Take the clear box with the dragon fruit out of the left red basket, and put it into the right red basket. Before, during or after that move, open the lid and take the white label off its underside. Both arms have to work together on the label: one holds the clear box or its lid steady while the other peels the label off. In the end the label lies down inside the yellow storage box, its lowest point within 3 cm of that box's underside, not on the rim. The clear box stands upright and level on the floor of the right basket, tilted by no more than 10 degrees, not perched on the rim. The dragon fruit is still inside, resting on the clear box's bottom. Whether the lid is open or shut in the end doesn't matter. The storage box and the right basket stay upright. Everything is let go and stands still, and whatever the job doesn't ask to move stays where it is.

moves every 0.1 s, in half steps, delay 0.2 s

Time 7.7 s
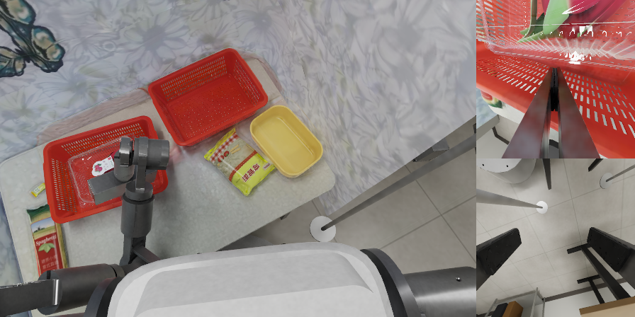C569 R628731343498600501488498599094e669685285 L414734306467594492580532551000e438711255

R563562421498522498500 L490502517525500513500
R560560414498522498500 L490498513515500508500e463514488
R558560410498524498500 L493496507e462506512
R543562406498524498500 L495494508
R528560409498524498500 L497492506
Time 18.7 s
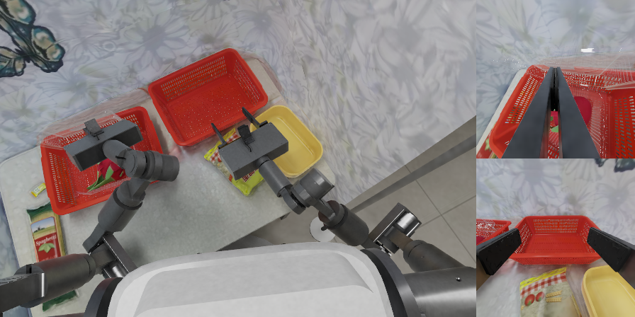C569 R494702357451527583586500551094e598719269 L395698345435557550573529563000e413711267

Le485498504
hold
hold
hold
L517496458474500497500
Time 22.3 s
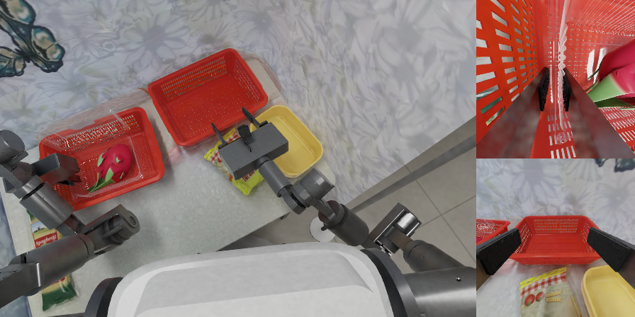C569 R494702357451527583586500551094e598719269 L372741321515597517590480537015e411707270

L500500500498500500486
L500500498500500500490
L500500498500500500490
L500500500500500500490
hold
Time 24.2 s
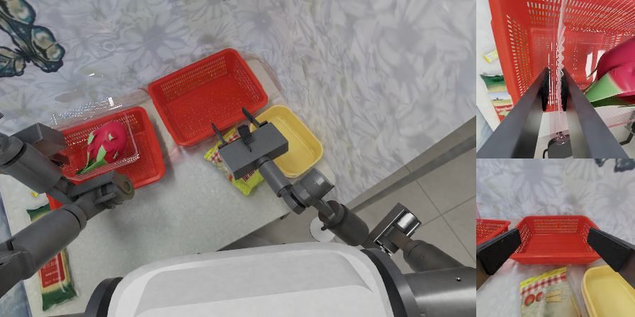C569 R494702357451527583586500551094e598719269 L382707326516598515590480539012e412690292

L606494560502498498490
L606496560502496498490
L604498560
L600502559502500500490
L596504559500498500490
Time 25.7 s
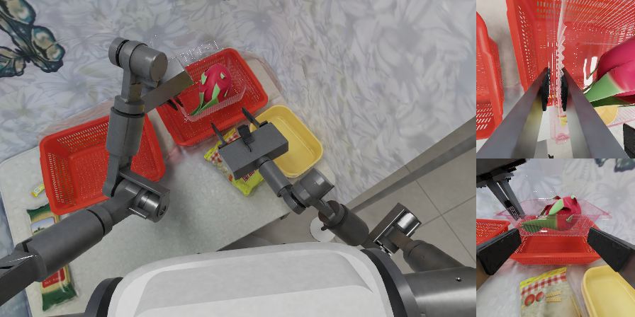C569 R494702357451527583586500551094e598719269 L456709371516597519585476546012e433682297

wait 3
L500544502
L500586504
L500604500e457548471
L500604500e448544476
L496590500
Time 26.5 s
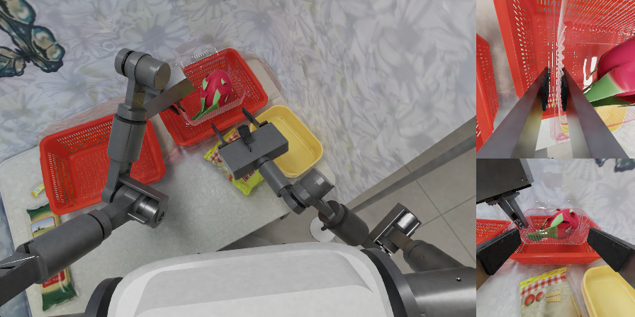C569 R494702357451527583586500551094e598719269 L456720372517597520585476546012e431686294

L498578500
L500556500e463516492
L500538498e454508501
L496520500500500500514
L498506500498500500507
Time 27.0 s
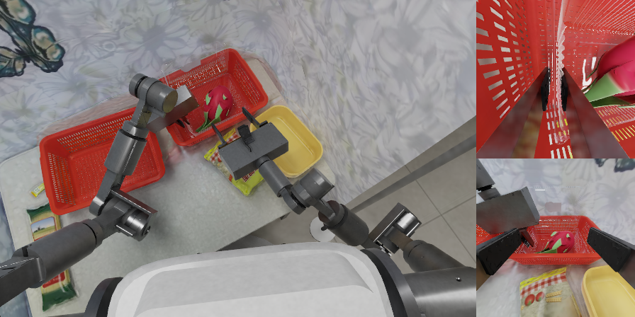C569 R494702357451527583586500551094e598719269 L456740372516597520585476547012e421694289

hold
hold
hold
hold
hold
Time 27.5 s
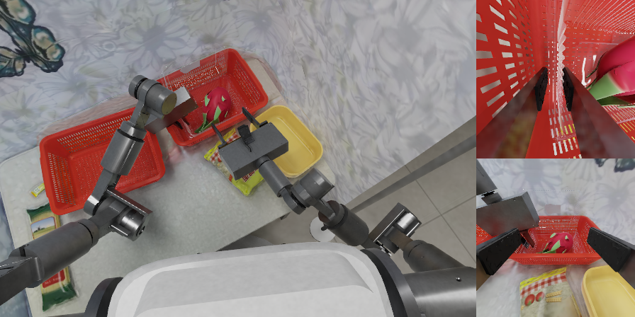C569 R494702357451527583586500551094e598719269 L455742372516597519585477547019e418694289

L500500500500500500515
L500500500500500500515
L500500500500500500505
hold
hold
hold
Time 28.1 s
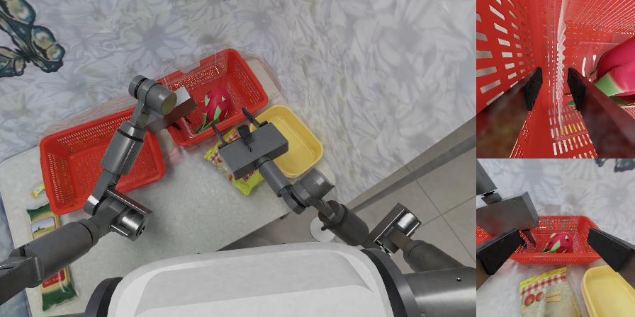C569 R494702357451527583586500551094e598719269 L455742372516597519585477547034e418694290

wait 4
L495466493
L489434487
L487426492509504507500
L484428498519508514500e464490516
R481502530506500503500 L483436506527512525500e450494513
R461506560509502505500 L478440514536516534500
R454504571511502505500e463490522 L479436522538518534500
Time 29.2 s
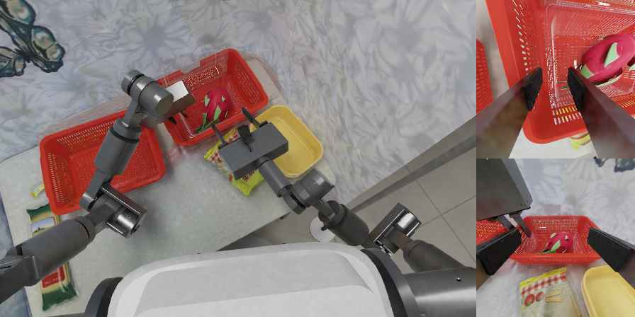C569 R494702357451527583586500551094e598719269 L454727370513596525588477542034e415693292

R454502569511500505500 L477436528537518532500
R454502569511500507500 L471432541535514530510
R454500569511500507500 L468428551531512526510
R454504569509500505500 L481458530517508514500
R454502569511500505500 L495490508
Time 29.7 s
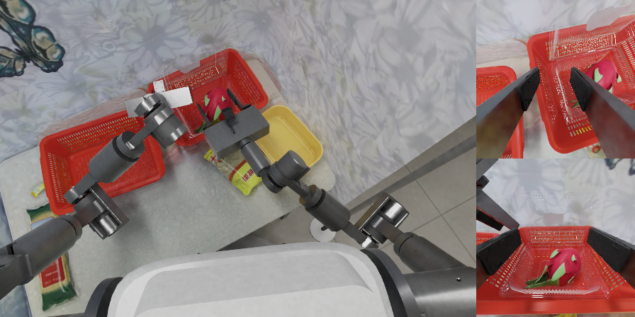C569 R482704376451515586587500550094e589716275 L447708378490581558597496522043e406691295

R454504569511502505500 Le515508494
R454504567509502505500 Le517510492
R452500567511500505500
R452500569511500505500
R470498535506500503500
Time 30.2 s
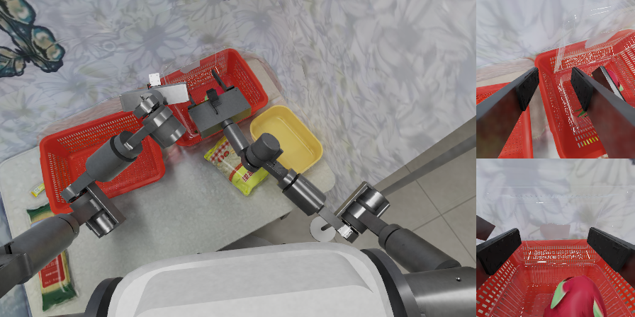C569 R470706395451504587587500549094e575710281 L444704381487577562598500520044e405690296

R489496505
hold
hold
hold
hold
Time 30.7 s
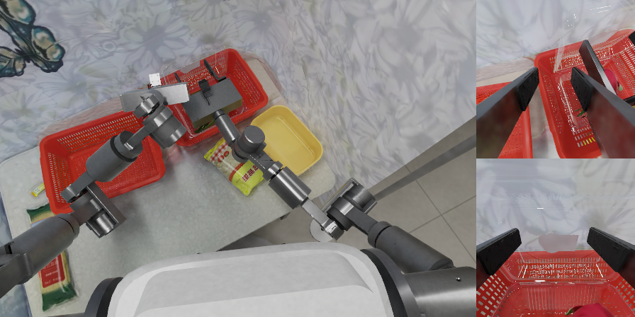C569 R464705402451500587587500549094e565705282 L445704381488577562598500520044e405690296

R502502500500498500500 L500500514506498503500
R506504499 L501502528513498508500
R508504499500498500492 L501504530515500510493
R508504499500496500492e525504515 L501504530515500508493
R508504499500498500493e526504517 L499500528508500505493e519510490
R510504501500498498495 L495498528502500502495e523506494
R504502500 L497498526500498498495
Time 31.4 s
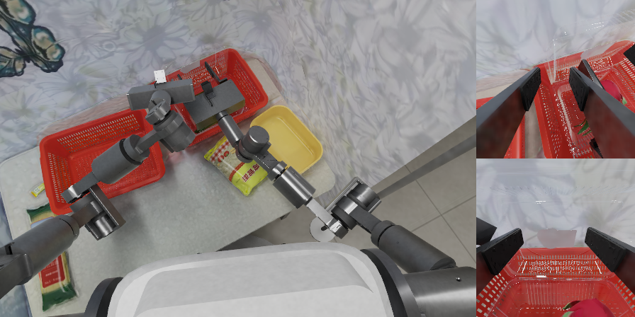C569 R466706401449500586586500551086e568706283 L445704388483569570598503521037e405690295

L497498526
L498496516500500500483
L500498504500500500483
L500500500500500500494
L500500500500500500494
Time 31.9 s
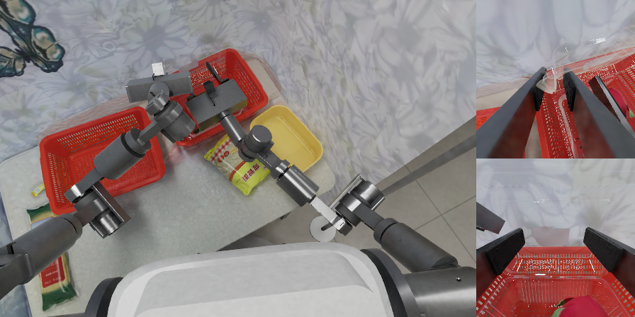C569 R467707402449500586586500551083e571707285 L443704393482569570598504522022e407690295

L500500500500500500495
L500500500500500500480
hold
hold
hold
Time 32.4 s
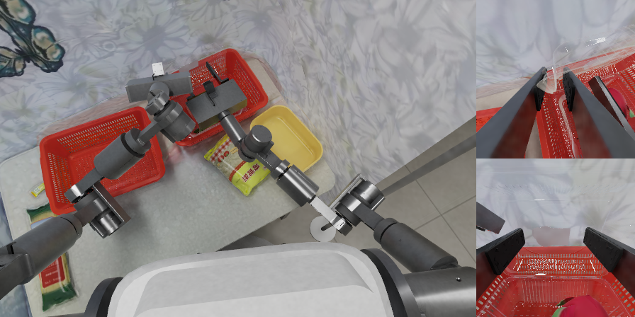C569 R467707402449500586586500551083e571706285 L443704393482569570598504521021e407690296

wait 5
R492500513 L497500506494500495490
R485500525 L492500513487500492490
R483500526 L492500515485500492490
R481498528 L492500515485500490490
R488498517 L495500509492500495490
R496496504e501494512 Le491490507
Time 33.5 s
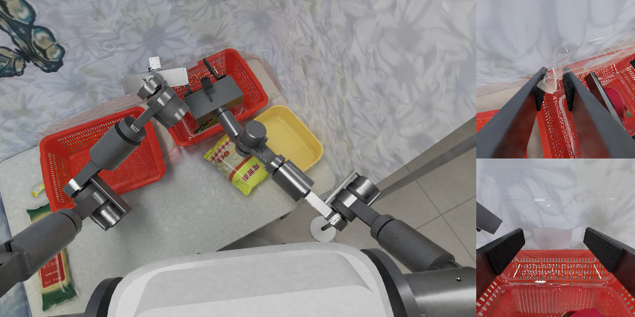C569 R465707405449501586586500551083e567704287 L442704396485575565598502521021e407686298

Re507498509 Le489494505
hold
hold
hold
hold
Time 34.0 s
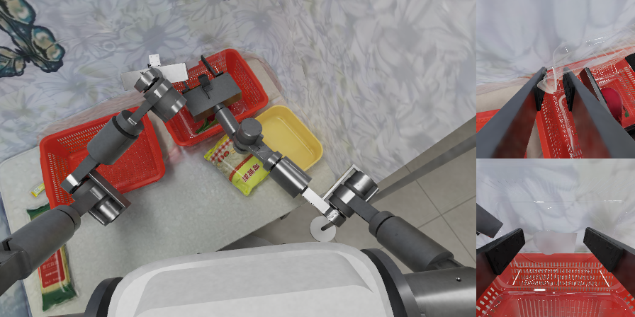C569 R463707407448500586586499552083e566702290 L443704397487578562598500521021e407684300

R498500504 L500502500
R495498508 L500506500
R493496509 L500506500
R493496509 L500506500
R495498506 L500504500e487494505
Re505496511 Le487494505
Re507498511
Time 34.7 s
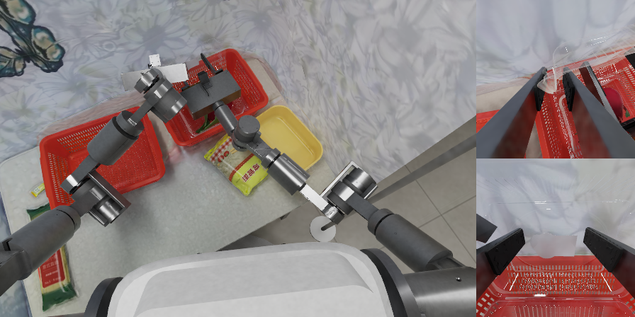C569 R463706410449500586586500551083e565700291 L443705397487577562598500521021e407684300

hold
hold
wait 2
R502498502
R502494502
R500496504
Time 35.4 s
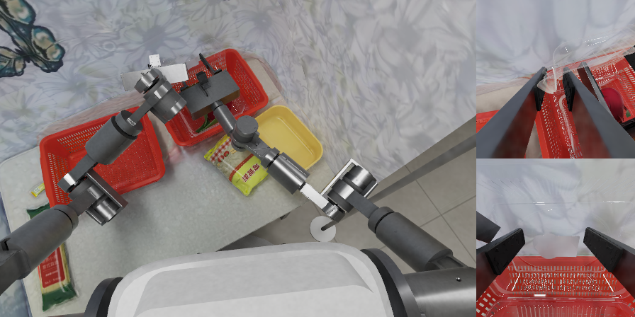C569 R462706409448500586586500552083e565700293 L443705397487577562598500521021e405683301

R497498506
R498498504502500500495
R500498502502500500495e505496511
R500500500500500500495e507498509
R500500500500500500495
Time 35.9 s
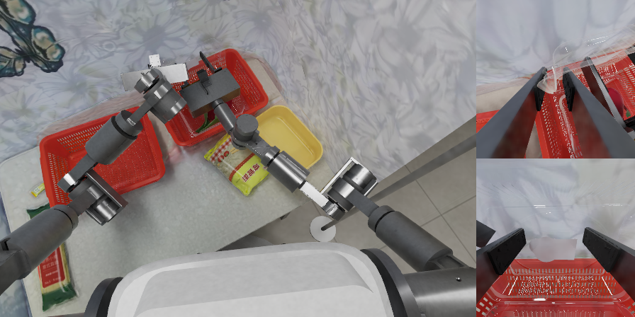C569 R462706410449500586586500551080e565699293 L443705397487577562598500521021e405683301

R500500500500500500495
R500500500500500500495
R500500500500500500495
R500500500500500500495
R500500500500500500495
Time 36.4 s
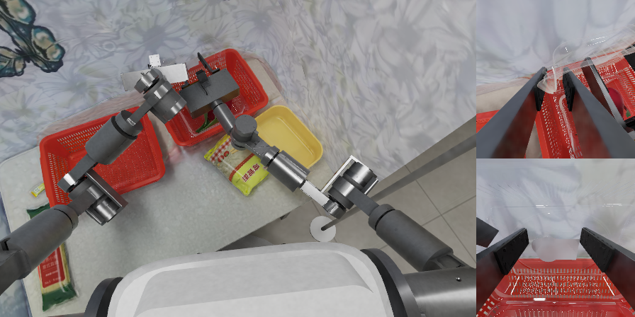C569 R461706410448500586586500552071e565699294 L443705397487577562598500521021e405683301

R500500500500500500495
R500500500500500500495
R500500500500500500495
R500500500500500500495
R500500500500500500495
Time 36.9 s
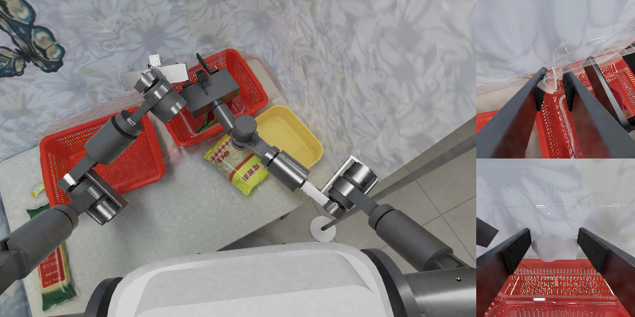C569 R461706410448500586586500552064e565699294 L443705397487577562598499521021e405683301

R500500500500500500495
R500500500500500500495
R500500500500500500495
R500500500500500500495
R500500500500500500495
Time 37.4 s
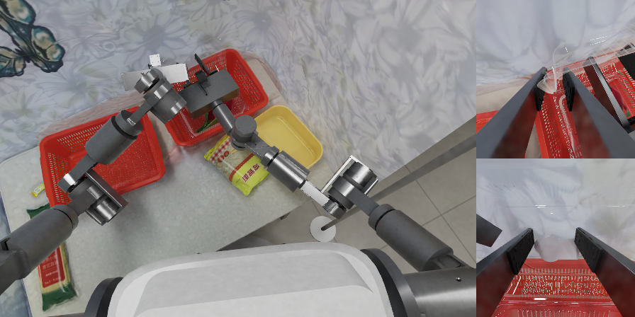C569 R461705410448500585585499552056e566699294 L443705397488577563598499520021e405683301

R500500500500500500495
R502500500500500500495
R502500500500500500495
R502502500500500500495
R500500502500500500495
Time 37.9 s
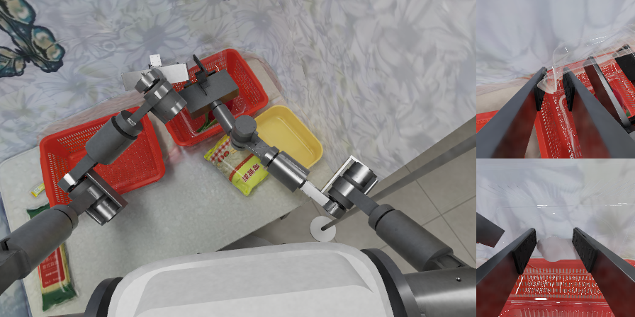C569 R460705409447500585585500553049e566699294 L443705397488577563598499520021e405683301

R500500500500500500495
R502500500500500500495
R502500500500500500495
R502500500500502500495
R502500502500502500495
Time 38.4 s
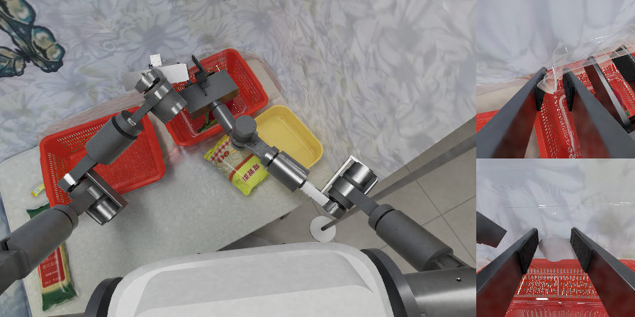C569 R460705409447499585585500553043e565699294 L443705397488577563598499520021e405683301

R500500502500500500495
R502500500500500500495
R504500500500500498495
R504502502500500498508
hold
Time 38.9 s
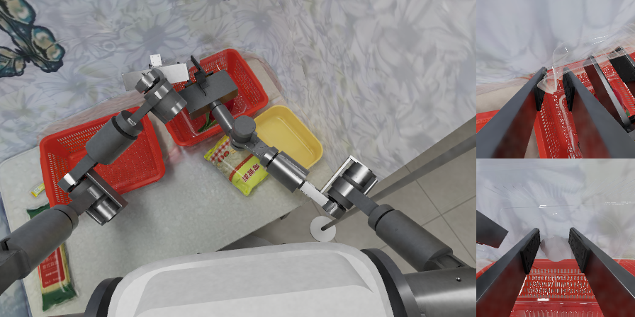C569 R460705409447499585585501553039e565699294 L444705397488577563598498520021e405683301

hold
hold
hold
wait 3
R502500500500502500490
hold
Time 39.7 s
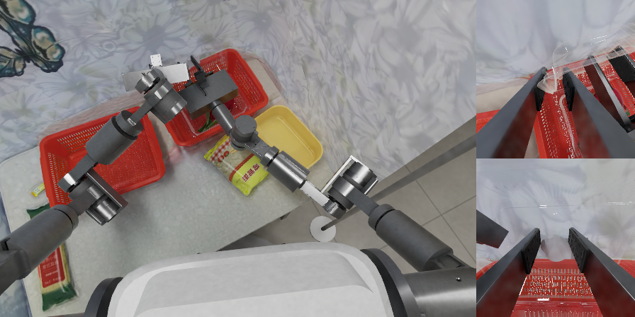C569 R460705409447500585585500553038e566699294 L444705397488577563598498520020e405683301

R504500500500500500521
R504500502500500500523
R502502500500500500535 L498500502500504500490
R498500498500500500527e509498511 L498500504500506500490
R498500498500500500510e511496513 L496500504500506500490e477494504
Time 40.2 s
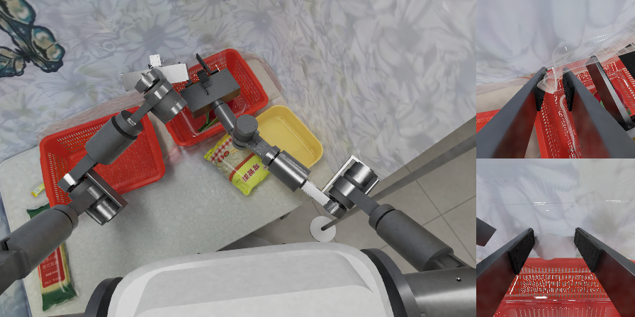C569 R462706411449500586586499551064e566699295 L443705397488577563598499520020e405683301

R496498498 L497500506500508500490e475494503
L498498504
hold
hold
hold
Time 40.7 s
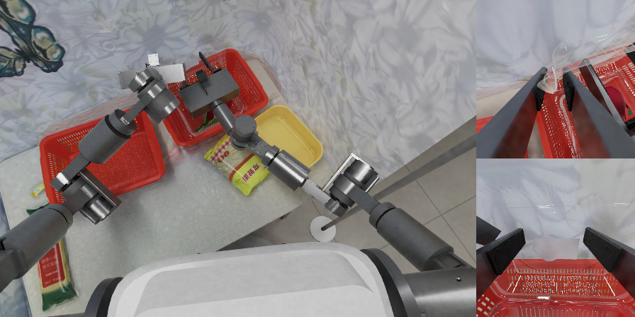C569 R462705410449500586586500551082e567699296 L442705398491577563599499516020e401683301

hold
hold
R500504502500502500500
R500506504500506500500
R499506506500508500500
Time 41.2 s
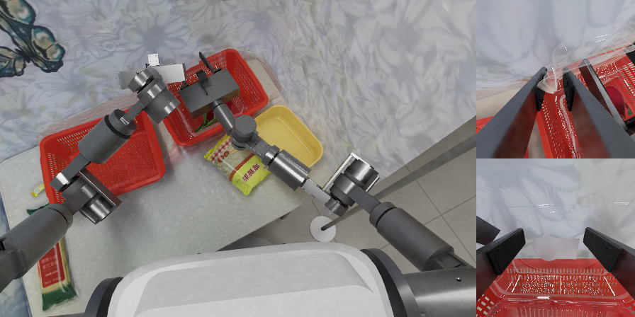C569 R462706410449500586586500551082e566698296 L442705398491577563599499516020e401683301

R496508504500506500500
R496504502
hold
hold
hold
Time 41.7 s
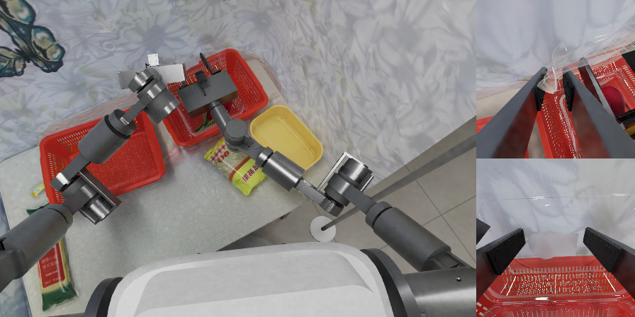C569 R462708412453500588588500547082e563697296 L442705398491577563599499516020e401683301

R498500504500500500495
R497500508500500500495
R497500506
hold
hold
hold
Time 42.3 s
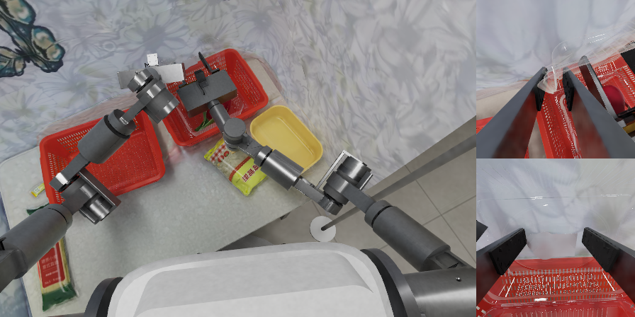C569 R461708412453500588588500547078e562696296 L441705398490577563599499516020e401683301

hold
R500500500498498500500
R498500500496496498500
R498500500498498500487
R500500500500500500487
R500498500500500498495
hold
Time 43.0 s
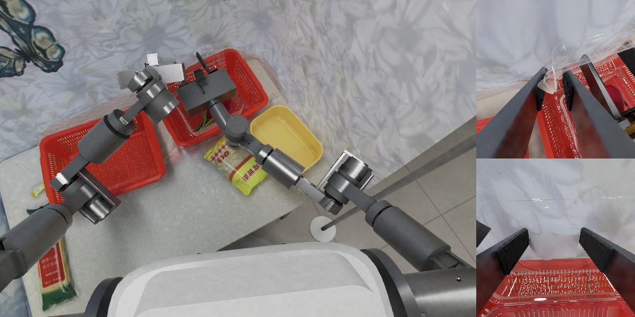C569 R460707412451501587587500549070e562696296 L442705398491577563599499516020e401683301

hold
hold
R500500500500500500507
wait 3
R500500500500500500490
hold
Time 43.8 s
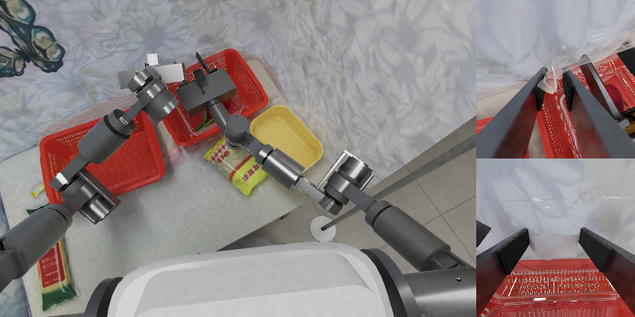C569 R460707412451501587587500549069e562696296 L442705398491577563599499516020e401683301

hold
hold
hold
R500500500494500497490
R500500498487500492490
R500502498485500494490
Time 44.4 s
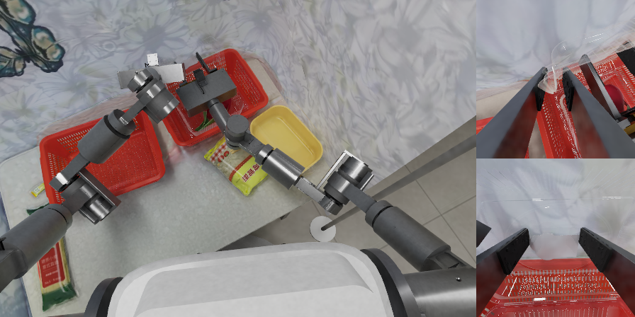C569 R460707412451501587587500549069e562696296 L442705398491577563599499516020e401683301

R502502500485500494490
R502500500492500497490e516492522
Re509496513
hold
hold
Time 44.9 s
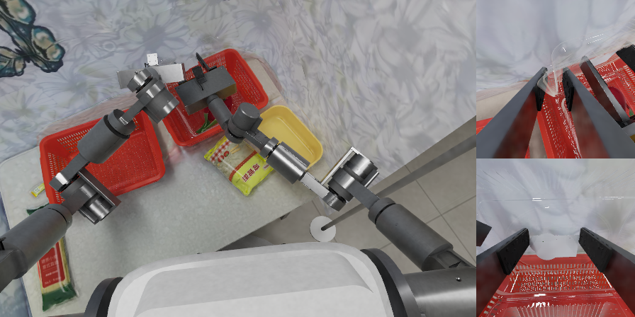C569 R460707412452513587587500549069e565696299 L441705398490577563599500515020e401683301

hold
R500502500 L500510500
R500504500 L500520500
R503500494 L503512494
R505496489 L505506489
R507496489 L508504487
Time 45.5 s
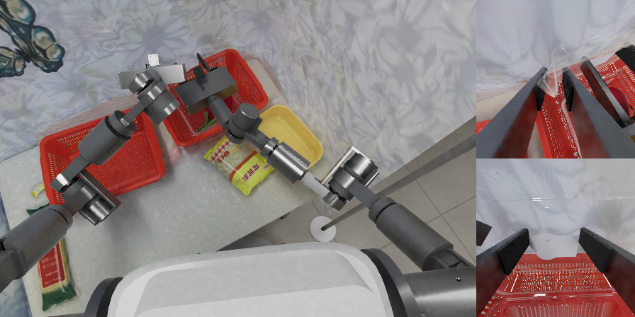C569 R461708412452514587588499548069e565696299 L442706398491576564599499515020e401683301

R507496489 L508504487
R503498492e513502508 L503504490
R500500500500500500490 L500500500
R500500500 L500500500
R498504496
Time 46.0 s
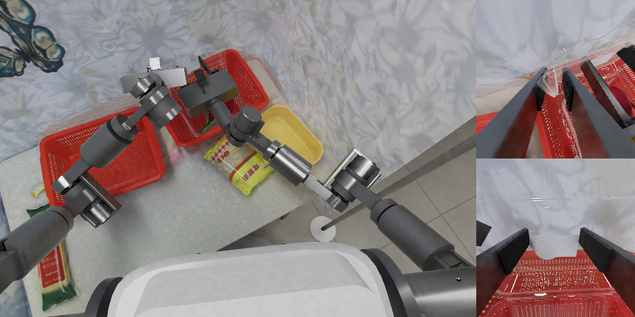C569 R462709409453515587588498548069e567697298 L443706396491577564599499516020e401685300

hold
hold
hold
Re484506478
Re469512456
hold
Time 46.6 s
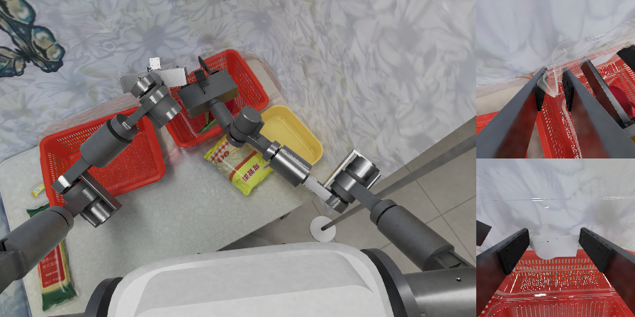C569 R462709409453514587588499548069e567698297 L443706396491577563599499516020e401684300

hold
hold
hold
hold
hold
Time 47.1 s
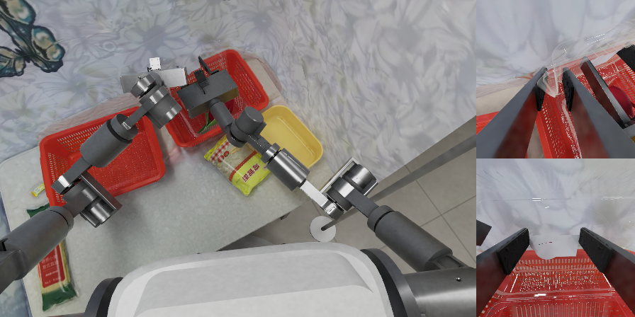C569 R462709409453514587588499548069e564699293 L443706396491577563599499516020e401684300

hold
hold
hold
hold
L500506500
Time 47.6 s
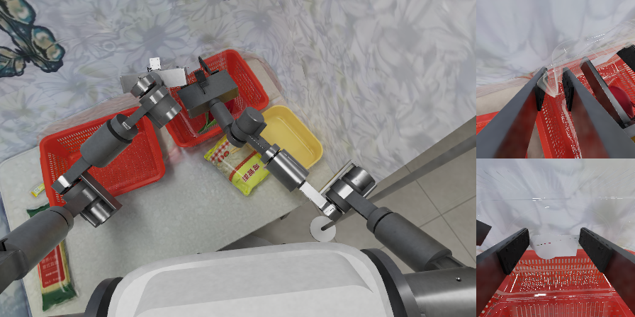C569 R462709409453514587588499548069e563699292 L443706396491577563599499516020e401684300

L500514502
L500516502
L498516502
R498496500 L498510502
R496496500 L500504500
R496496500
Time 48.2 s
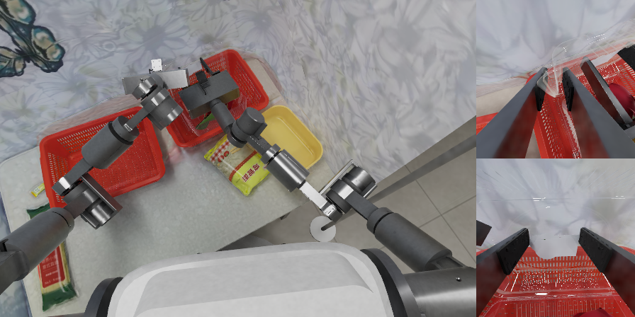C569 R463711410454516587588497547069e563699292 L444709396491577564599499515020e402685299

R498496500
R498496500
R496496500
hold
hold
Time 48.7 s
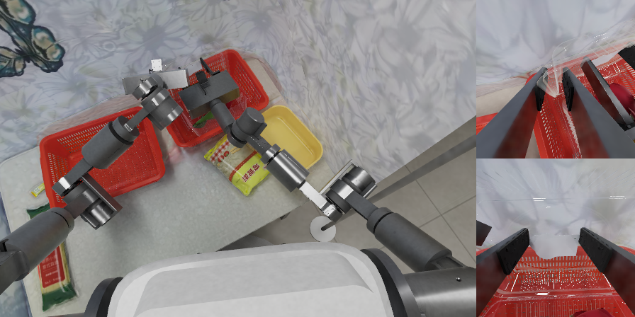C569 R463711410454516587588497547069e563699292 L444709396491577564599499515020e401685299

R500498500500500500514 L498496498
R500500500500500500514 L500490498
R500508498502498500505 L500488498
R506526499504498500500 L500484498
R506526499508500501500 L502490500
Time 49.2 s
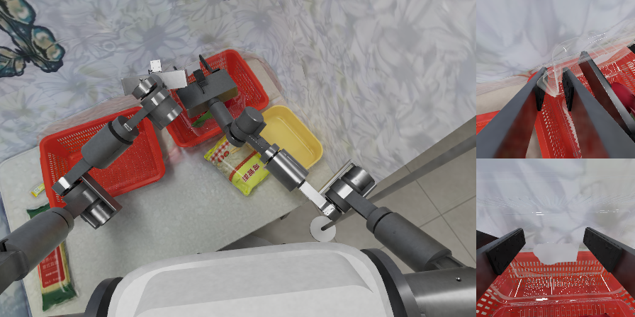C569 R461708409452513587587499549082e563699292 L443709396490577563599499516020e401685299

R508528497508500499500 L502496502
R504518496e511504505
R504510500e515500514
R504502502
R504504500
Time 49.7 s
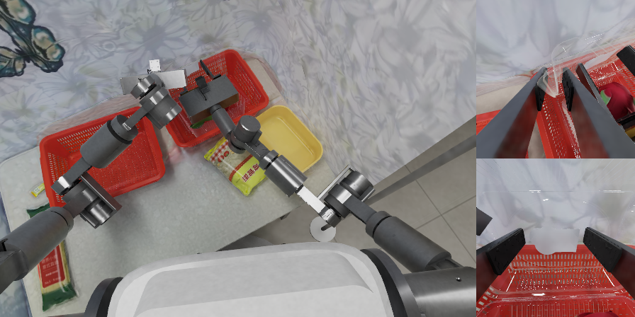C569 R461713408450508586587498550082e562700289 L442708395490578562599500516019e401685299

R504504502
R504504502
hold
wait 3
R500500502502502502500 L498494502508502503490
R498498504 L495488506511504505490
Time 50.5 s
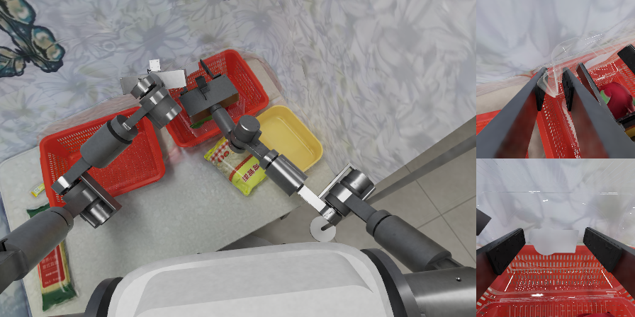C569 R462713408451508587587497550082e563700290 L442708395490578562599500516019e401685299

R495498506504502502500 L497488506513506508490
R497498508505504507500 L497488506513506508490
R496496502e499494512 L498494504508502503490e506516487
R496498500e505498509 Le513512491
L496504500
